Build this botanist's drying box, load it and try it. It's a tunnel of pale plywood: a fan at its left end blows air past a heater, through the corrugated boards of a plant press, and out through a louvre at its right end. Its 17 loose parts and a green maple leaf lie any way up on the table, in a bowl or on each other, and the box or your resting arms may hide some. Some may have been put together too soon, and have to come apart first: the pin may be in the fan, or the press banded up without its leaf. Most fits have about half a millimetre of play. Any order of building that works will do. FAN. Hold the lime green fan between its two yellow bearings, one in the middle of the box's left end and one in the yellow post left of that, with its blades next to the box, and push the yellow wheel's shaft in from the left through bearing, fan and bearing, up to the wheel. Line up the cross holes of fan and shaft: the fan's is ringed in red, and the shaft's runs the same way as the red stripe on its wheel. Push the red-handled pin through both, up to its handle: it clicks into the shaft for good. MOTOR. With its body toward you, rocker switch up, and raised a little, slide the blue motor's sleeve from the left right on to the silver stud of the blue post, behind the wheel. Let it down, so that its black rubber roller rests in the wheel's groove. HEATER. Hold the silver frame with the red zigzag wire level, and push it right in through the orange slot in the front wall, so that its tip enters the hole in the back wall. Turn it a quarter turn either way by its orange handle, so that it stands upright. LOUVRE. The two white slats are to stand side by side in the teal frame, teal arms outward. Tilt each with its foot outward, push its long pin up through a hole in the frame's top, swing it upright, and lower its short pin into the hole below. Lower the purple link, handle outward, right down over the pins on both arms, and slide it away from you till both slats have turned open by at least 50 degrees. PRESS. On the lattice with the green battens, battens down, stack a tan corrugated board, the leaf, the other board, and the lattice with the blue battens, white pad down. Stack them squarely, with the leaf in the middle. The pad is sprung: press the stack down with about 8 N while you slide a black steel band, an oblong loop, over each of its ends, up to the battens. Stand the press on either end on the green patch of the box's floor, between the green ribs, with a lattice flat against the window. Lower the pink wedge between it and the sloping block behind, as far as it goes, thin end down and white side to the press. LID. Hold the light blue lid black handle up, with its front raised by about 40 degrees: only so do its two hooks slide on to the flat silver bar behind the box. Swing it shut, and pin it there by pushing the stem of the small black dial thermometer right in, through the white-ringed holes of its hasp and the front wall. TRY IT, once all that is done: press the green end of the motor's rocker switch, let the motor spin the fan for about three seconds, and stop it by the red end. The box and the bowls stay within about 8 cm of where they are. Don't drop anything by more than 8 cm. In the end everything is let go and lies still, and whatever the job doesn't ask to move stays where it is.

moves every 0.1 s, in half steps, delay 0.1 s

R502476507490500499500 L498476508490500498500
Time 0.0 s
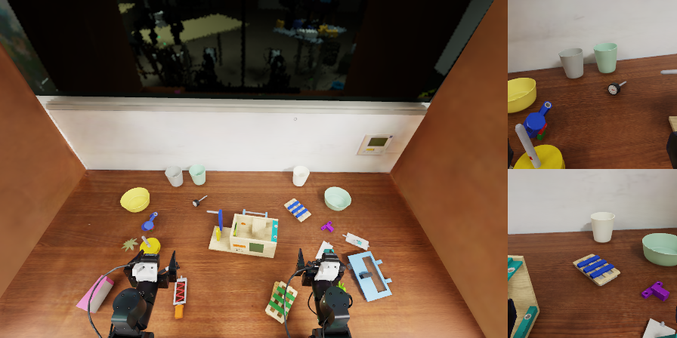C547 R555677329502511599600503498095 L431677327498511599599511500094

R505452514482498497500 L495452513483498496500
R508414525471498499500 L492410523473498493500
R509388531469496498500 L491372529473496491500
R507376539466494497500 L493360535470498488500
R506372541466492497500 L494360538470498488500
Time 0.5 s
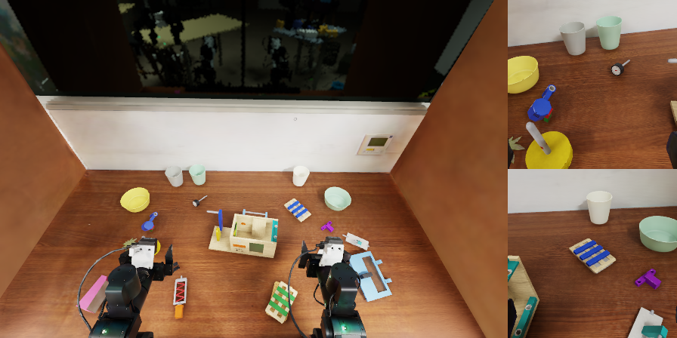C547 R557668332503535594600502497095 L429669330496536593600510500094

R506368543466492497500 L494358540470496488500
R508368543468492498500 L494358540470496488500
R507370545468492498500 L492358541470496488500
R509372546468492498500 L492360541470496488500
R509376546468492496500 L493364544472496489500
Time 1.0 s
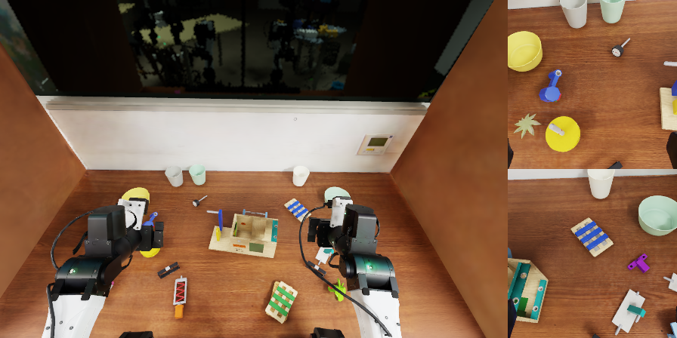C547 R559643339499569573600501500095 L427645336496570571600505501094

R509380546470492496500 L493370544474496489500
R507396537478494496500 L495386536484496492500
R507412529486496497500 L497406526489496493500
R506446518 L500440516498496493500
R506470516 L500462515505496495500
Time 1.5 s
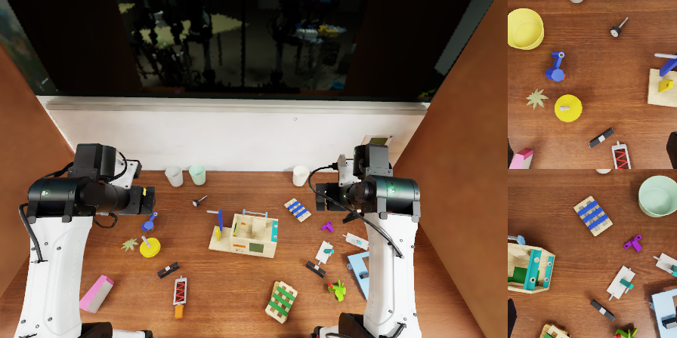C547 R560626344498583556600501502095 L426627341497584554600502501094

R504488507 L502480507505498495500
R503492503 L501484504505498495500
R503494503 L501486504505498495500
R503496503 L501486504505498497500
R503498503 L501490504
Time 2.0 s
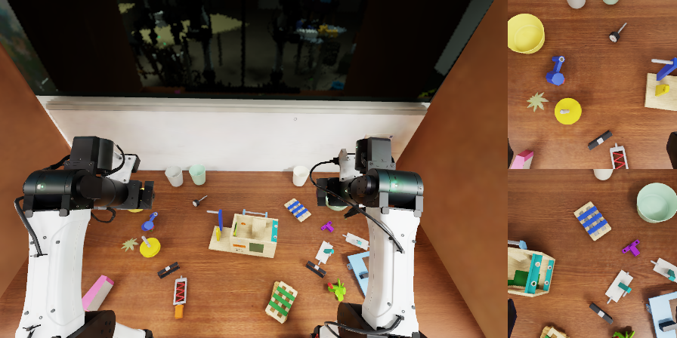C547 R560623345498582557600500503095 L426625342498583555600501502094

R503498503 L501494502
hold
hold
hold
hold
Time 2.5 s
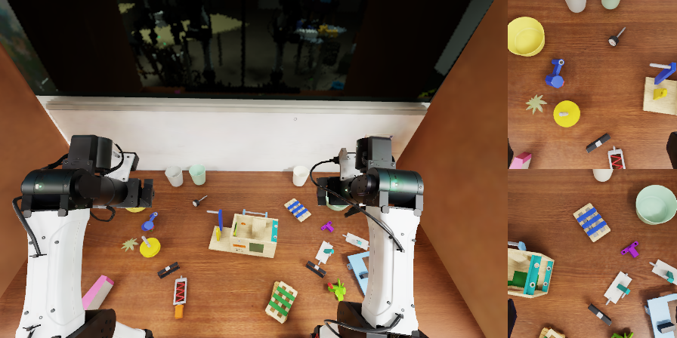C547 R560623346498582557600500503095 L426624342498583556600500503094

R499512473500500502488 L505512472500500500489
R499524446498498501488 L510524447498502501489
R501534424496498501476 L511536424496502501477
R500534418498498501482 L509534416498500501481
R499534430498496501491 L509536426495500503491
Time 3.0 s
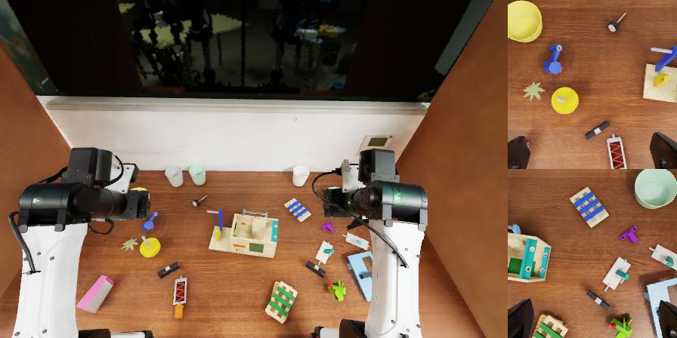C547 R562628335499584554600499502066 L427629332498584554600500503066

R499538440495496503490 L508538436493500502490
R498536450493496502490 L506538446493500502490
R496534458493496502495 L504536452493500502495
R493528461495496503500 L505528458493500502500
R494526466495496505500 L503526466493500502500
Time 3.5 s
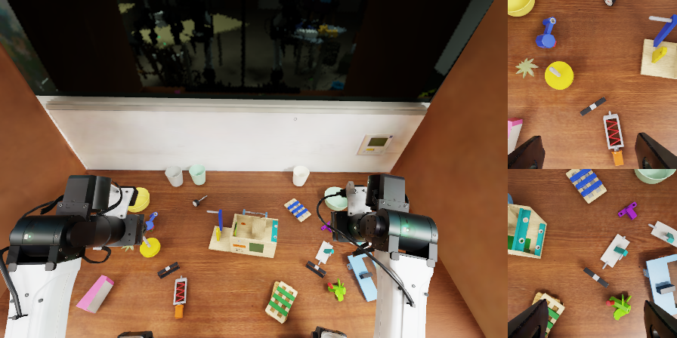C547 R563633325500586551600499502056 L429634321500586551600499502056

R493524469495496505500 L502526469493500502500
R493520480495496503500 L500522477
R494518484495496503500 L499518479
R496518483 L499516479
R499520479 L500518477
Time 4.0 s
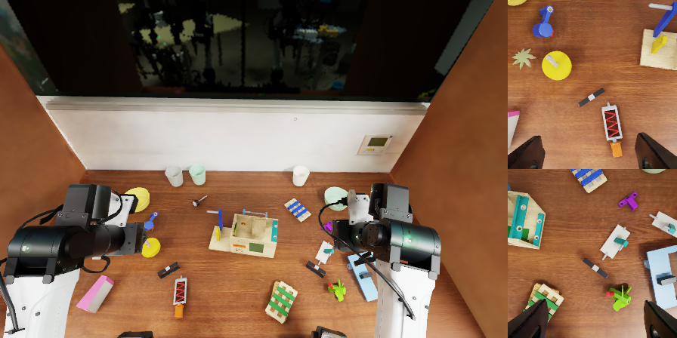C547 R564635321500587550600499502056 L430636318500587550600499502056

R497520479496498501500 L498518477495500503500
R497518481 L497518479495500503500
R495516486 L498516485
R497514489 L499514489
R494514492 L499512489
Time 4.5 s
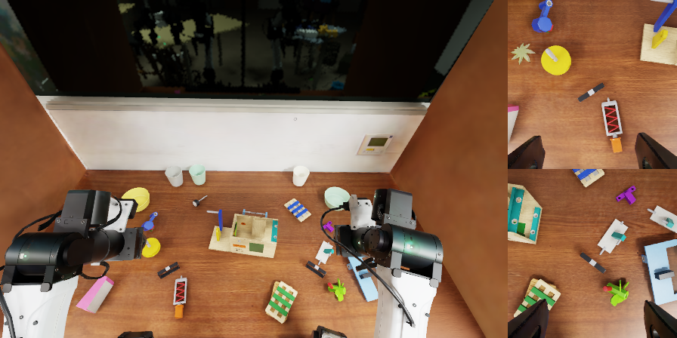C547 R565637319500587549600498502056 L430637316500587549600498502056

R494512492 L499512489
R493512494 L498512491
R493512494 L498508493
R493510494 L497506497
R495504497 L497504497
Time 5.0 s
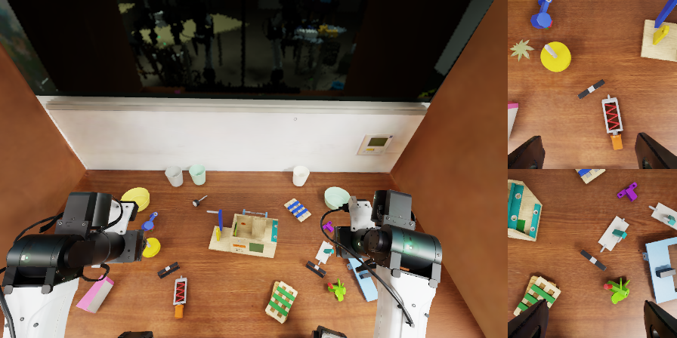C547 R564638318500588548600499503056 L430638314500588548600499502056

hold
hold
hold
hold
R501516502494508500495 L491516510509504498500
R504532507490514499495 L481530518517510498500
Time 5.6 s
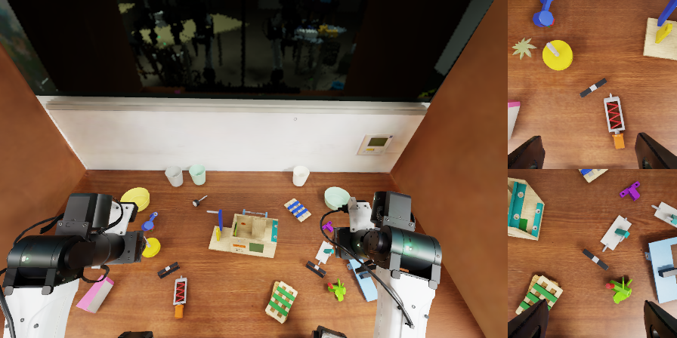C547 R564639318499588548600500503054 L429639315498587549600500503056

R510552509482526499492 L471548524525518498500
R515562514478534496494 L475558527528526497500
R517552513480532497500 L489548520522530495500
R520552511481536495493 L495550521524534496500
R520554509481538495493 L490550531532536496500
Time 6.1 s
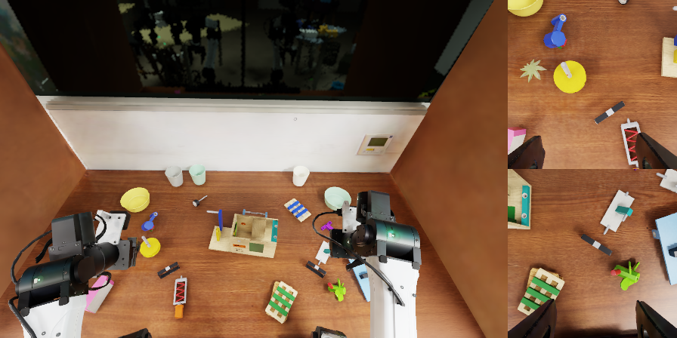C547 R564650319503594534599501489043 L420651320500578563600500499056

R516550508483536494500 L492548525528534495500
R518548509483534494493 L495550526525534492495
R516546508483534494493 L494550531527534492495
R516550508483534494500 L490558532527532490500
R514536510487528493500 L500538523521528491500
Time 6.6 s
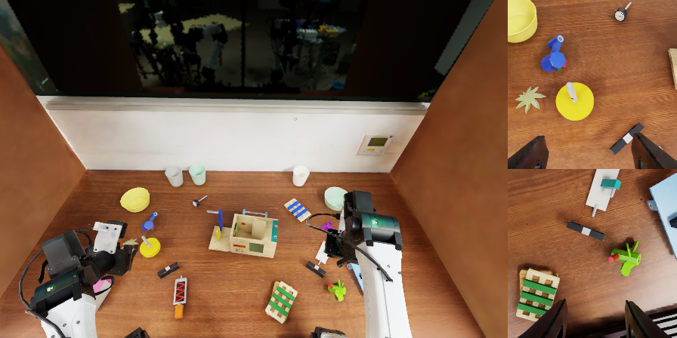C547 R565659319508597521596498473034 L414663324508567573599500489052

R515540508487530493493 L498538522525528490500
R516548508485532492493 L489544528535530492500
R515548506484532492500 L490542524533528492500
R515552506482534491495 L495548521534530490500
R517554506484536492495 L489544526539530492500
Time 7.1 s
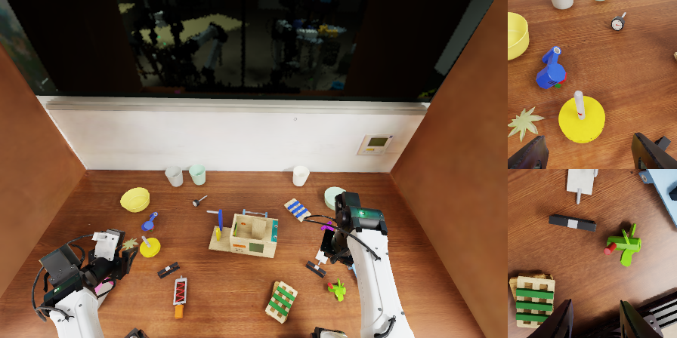C547 R567669319511599507590493457026 L408676329519555581597500477052

R517550506485532492500 L493542519534528490500
R517554504482534491500 L494546517534528490500
R519558505480538491500 L488544522541528492500
R517550504484534490500 L492536515534524490500
R520556503482538491500 L502532509528524487500
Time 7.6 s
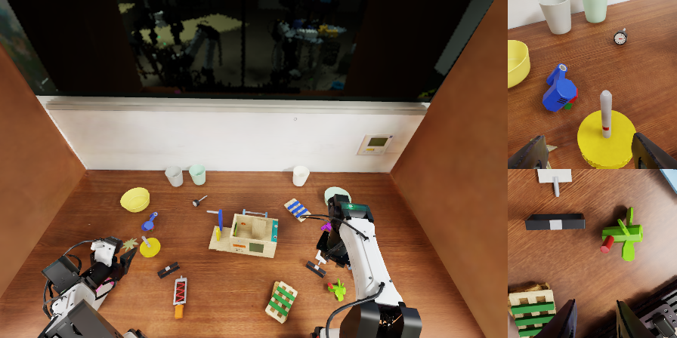C547 R568680319511599491580485442023 L402688335530538588594505466052

R522562504480542491500 L495522511531522491500
R522574504475546492500 L509526504519518488500
R518570501475546492500 L528524497506514485500
R514550502483536494500 L528508495503510488500
R513538505489532493500 L524506496502508490500
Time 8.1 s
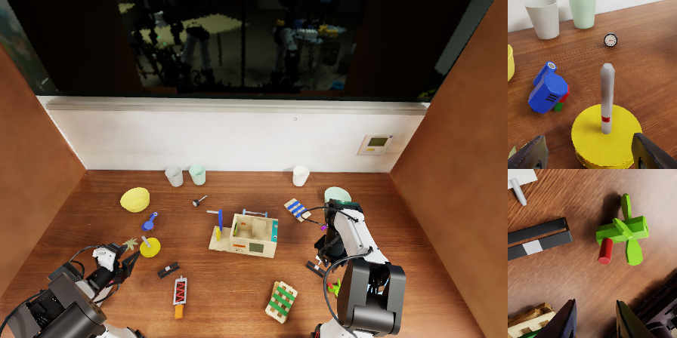C547 R570693320508596472564473428023 L402696337538529588591503459052

R514534512491528494500 L524508494501508490500
R512526511493520494500 L522506495502506490500
R512520503495512495500 L515502498504506493500
R513512499498508493500 L511498499504506493500
R514514493495504495500 L508496500504504493500
